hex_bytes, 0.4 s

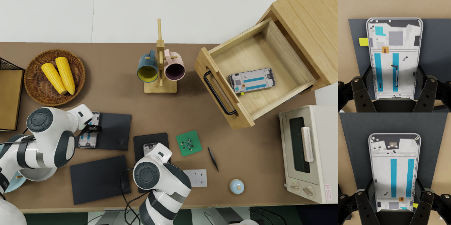R -42 851 -90, 0 100 -1, 99 0 13, 76. L -334 852 57, 0 100 0, 100 0 -7, 76. Camera 873, 3 99 16, 100 -3 0

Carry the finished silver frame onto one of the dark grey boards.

7F480482B8008008005118017FF7F28017F1800000
